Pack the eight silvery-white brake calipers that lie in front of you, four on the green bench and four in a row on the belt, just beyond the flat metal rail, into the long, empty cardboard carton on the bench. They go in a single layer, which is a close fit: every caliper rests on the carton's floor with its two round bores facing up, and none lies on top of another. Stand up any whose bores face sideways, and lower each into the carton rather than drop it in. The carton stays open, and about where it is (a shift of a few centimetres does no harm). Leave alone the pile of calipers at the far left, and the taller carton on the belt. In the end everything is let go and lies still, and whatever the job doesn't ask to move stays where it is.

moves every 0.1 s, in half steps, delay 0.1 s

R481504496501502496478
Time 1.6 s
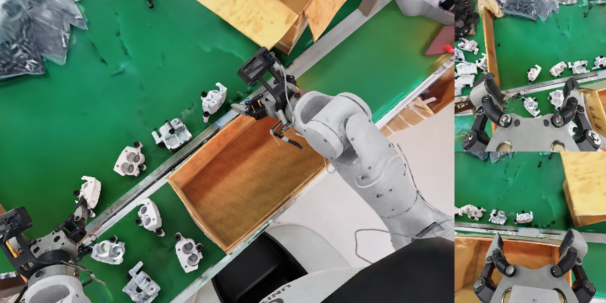C577 R512688330443561555571502571121e598680244 L414679260462557572587496549120e455666141

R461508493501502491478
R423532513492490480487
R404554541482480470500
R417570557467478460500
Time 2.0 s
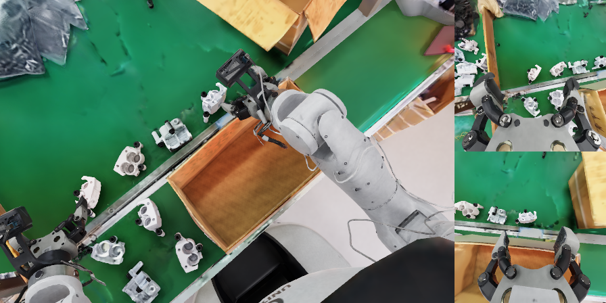C577 R502695331449570550568497573099e589679252 L414679260462557572587496549120e455666141

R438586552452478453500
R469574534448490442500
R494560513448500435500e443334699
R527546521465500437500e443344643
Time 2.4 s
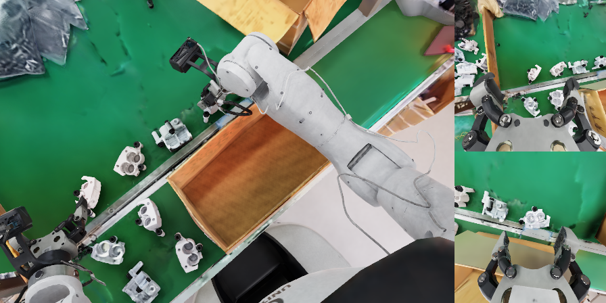C577 R489712335473595514558505582099e570666280 L414679260462557572587496549120e455666141

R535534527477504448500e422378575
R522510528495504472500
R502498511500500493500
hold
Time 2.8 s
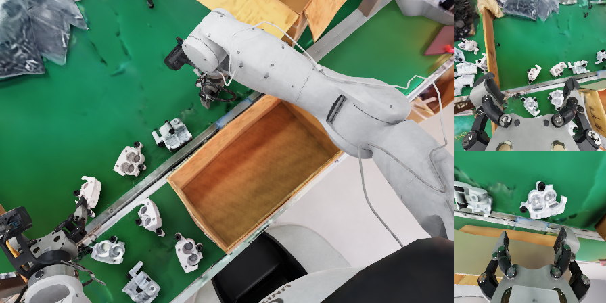C577 R494718338500600499559500581099e560646297 L414679260462557572587496549120e455666141

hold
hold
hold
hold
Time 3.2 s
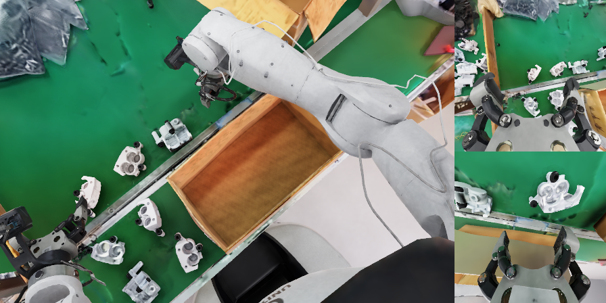C577 R494718338500600499559500581099e560646297 L414679260462557572587496549120e455666141

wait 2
R495500507509488504490
R491500516516478509490
R489500526522456503494
R486498534528436498500
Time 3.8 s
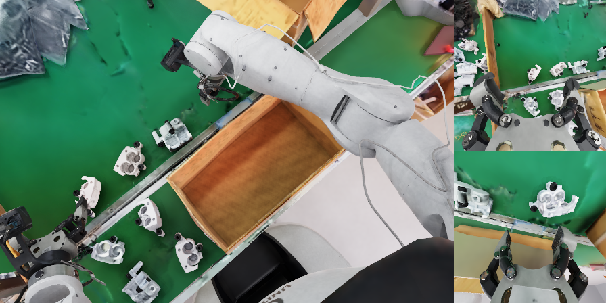C577 R492718340496600507548496588090e562646297 L414679260462557572587496549120e455666141

R488486531530424484500e500470517
R497478529531422473500e492460519
R498476530532418468500
R501482527530418470500
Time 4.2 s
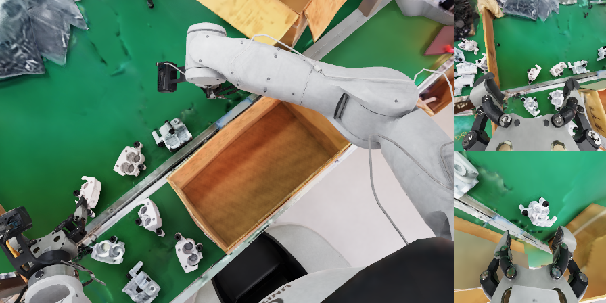C577 R489715346499596526492474596090e562642300 L414679260462557572587496549120e455666141

R506492526528418473500
R509500526526416472500
R512506528512424469500
R511506527499430466500
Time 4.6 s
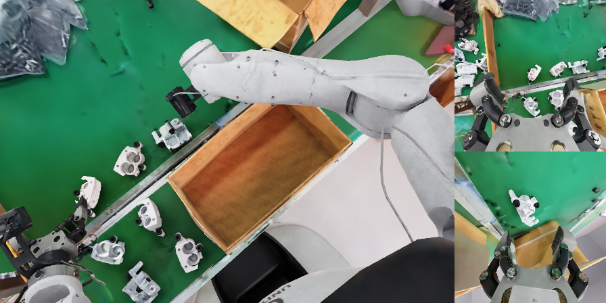C577 R490714351497590542432467566090e564637303 L414679260462557572587496549120e455666141

R510502531496454471500
R506506523495474475500e443428505
R502498518500488486500
R505488521505496493500
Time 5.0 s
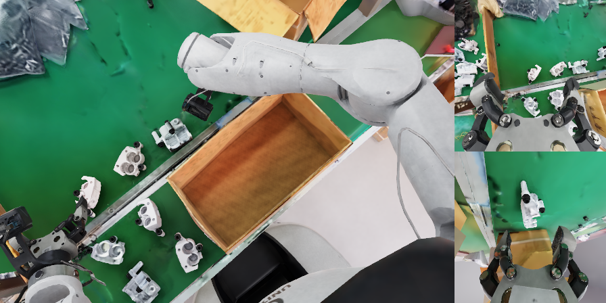C577 R491717354501593538411484542090e559628304 L414679260462557572587496549120e455666141

R503498507
hold
hold
hold
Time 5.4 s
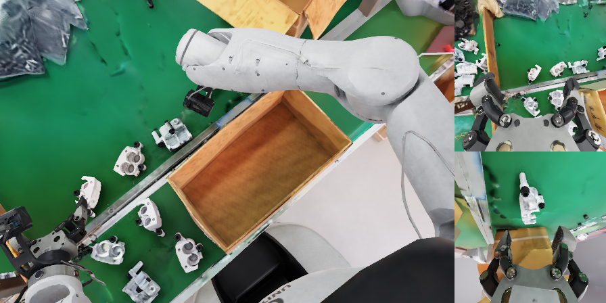C577 R491716355502592538410485541090e557626304 L414679260462557572587496549120e455666141

R497516501500498500500
R493532503500496500500
R493548500
R493556500500498500500e461514478
R493560500e458518473
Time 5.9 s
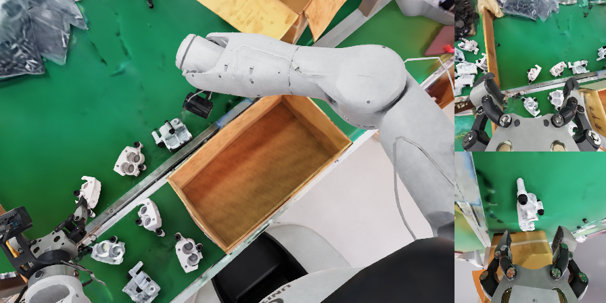C577 R489722356500592538410484540090e553629302 L414679260462557572587496549120e455666141

R497554508
R498544506
R500536500
R500522500
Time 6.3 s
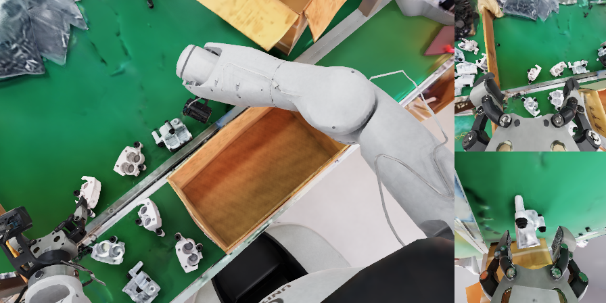C577 R488732357501592539409484539090e546633296 L414679260462557572587496549120e455666141

R500514500
R500506500500500500460
R500504500500500500460
R501502498500500500460
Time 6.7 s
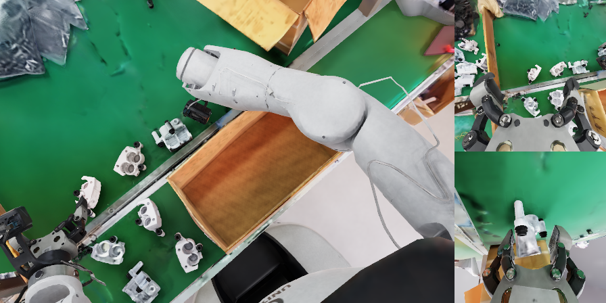C577 R488734357501592539409484539073e544636294 L414679260462557572587496549120e455666141

R503502499500500500460
R503502499500500500460e496494499
R503504499498500499460e494494498
hold
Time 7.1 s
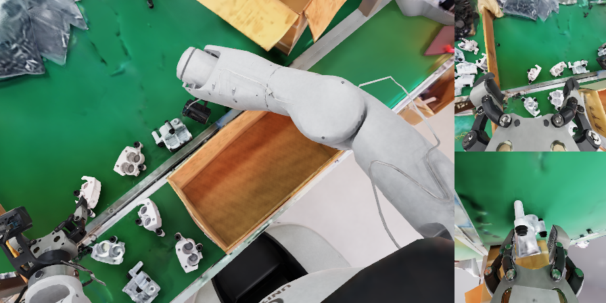C577 R488734357500592539409484539069e543635294 L414679260462557572587496549120e455666141

hold
hold
hold
R503484499
R503466499
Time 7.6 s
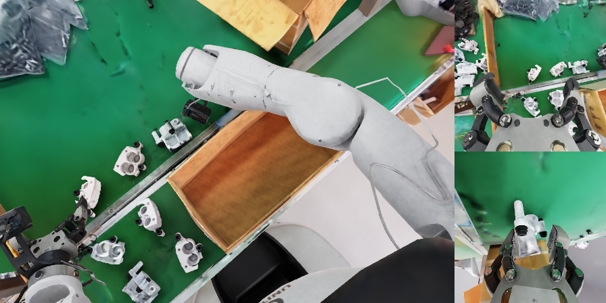C577 R488734356501592538409485539069e544634295 L414679260462557572587496549120e455666141

R504424491502504501490
R508396478502508501490
R515380454499516502490
R524376437499526502490e556414536
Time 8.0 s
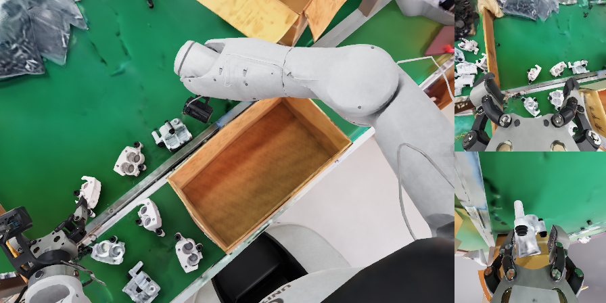C577 R492720353505592539411487544069e552624302 L414679260462557572587496549120e455666141

R536382423496532499490e543414525
R548386426497536493490
R562402424496542495490
R568412418496546499490
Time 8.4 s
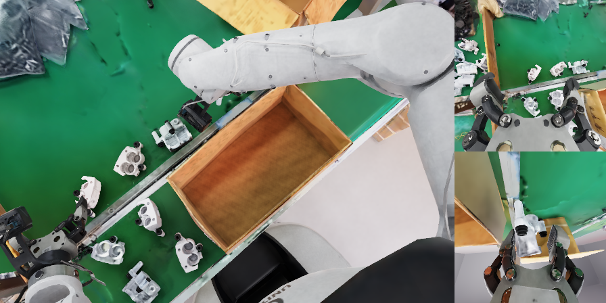C577 R500700339516593534424490564069e561610307 L414679260462557572587496549120e455666141

R587434419499548502490e561430506
R597450419502548504490e571436503
R610472421504548501490
R613486417506550502490
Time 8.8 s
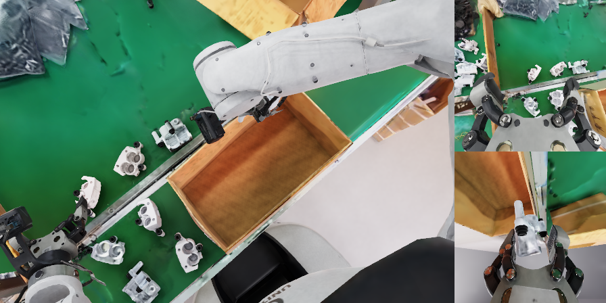C577 R520686319527593523457490590069e574597309 L414679260462557572587496549120e455666141

R609498420508548496490
R604502423507546490490e536464491
R578506447504532491490
R554506467503520492490
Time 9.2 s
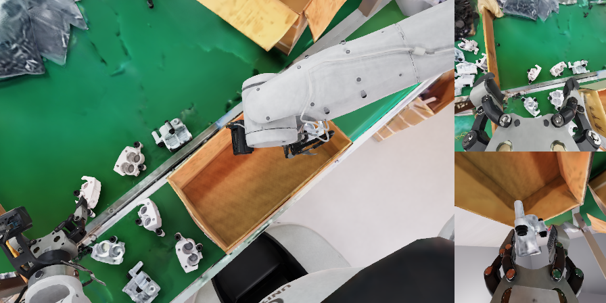C577 R541687303538591517490486599069e584592308 L414679260462557572587496549120e455666141

R526504484501512496490e498486496
R507500493e492484497
R499496504
hold
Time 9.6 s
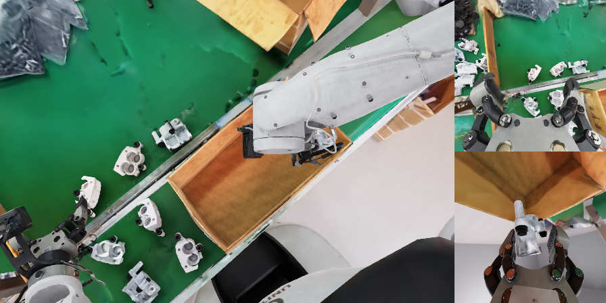C577 R546687300541590514497486599069e585591308 L414679260462557572587496549120e455666141

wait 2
R500522500
R500548500
R504584498e454524507
R505608496501502498490e441536508
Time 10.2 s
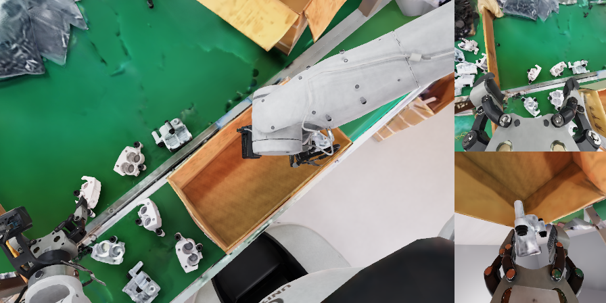C577 R545694301540591514497486599069e583593308 L414679260462557572587496549120e455666141

R509596497
R508582496
R502570497
R505564496
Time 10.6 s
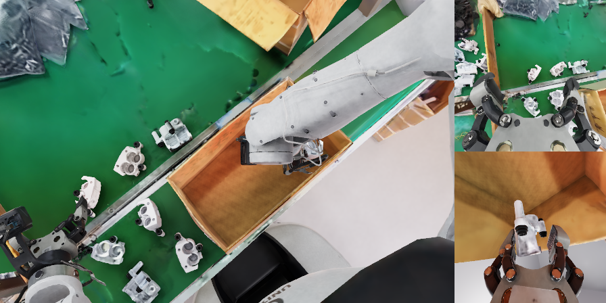C577 R546712301541590515498485599069e574601309 L414679260462557572587496549120e455666141

R504560498
R504560498e471536497
R502554497e473532496
R505548496
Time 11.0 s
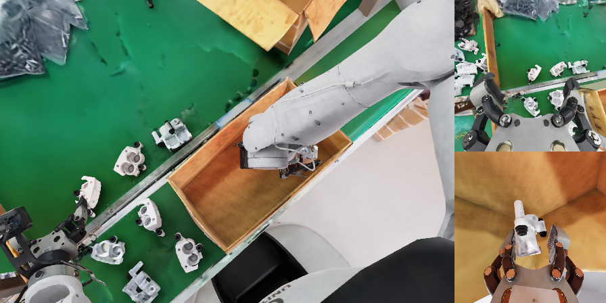C577 R546724301541590515498485599069e569608309 L414679260462557572587496549120e455666141

R506540492
R506532487
R504518491
R502506497
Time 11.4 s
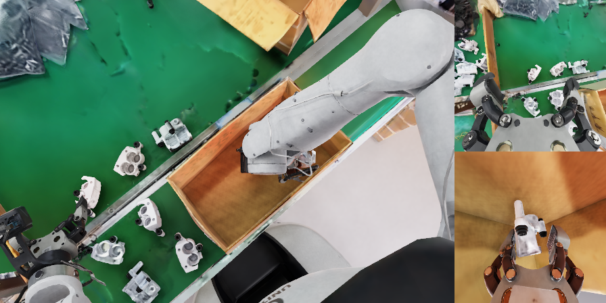C577 R546732299541590514498485599069e566613309 L414679260462557572587496549120e455666141

hold
hold
R500500500500500500520
R500500500500500500520
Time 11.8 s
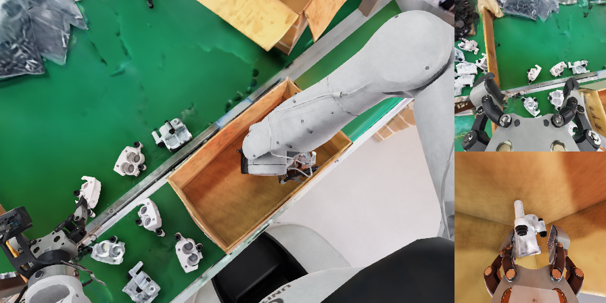C577 R547732299541590514498485599070e566614309 L414679260462557572587496549120e455666141

R501500498500500500517
R501500498
R499500497
hold
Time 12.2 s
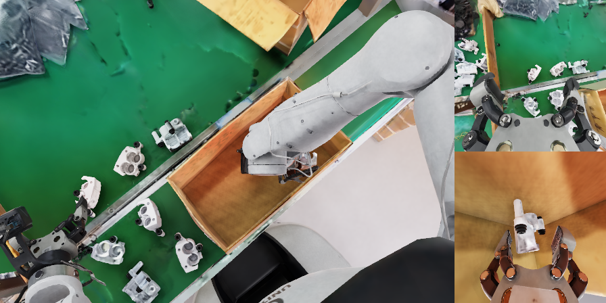C577 R547732299541590515498485599088e567613309 L414679260462557572587496549120e455666141

R500500500
R500480500
R500458500
R494434501
R489418502499502504500
R464406507498510513500
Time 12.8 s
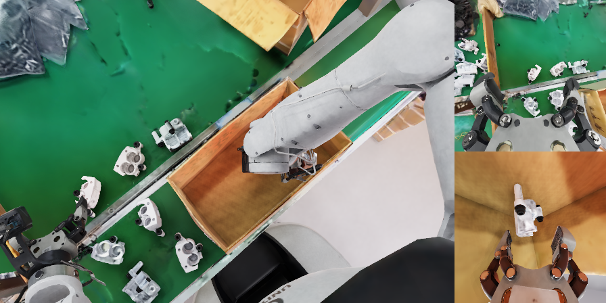C577 R547722298542590514498485599088e569607309 L414679260462557572587496549120e455666141

R444402510495518518500
R412404519492528522500
R391410524491536523500
R374428532491544523500
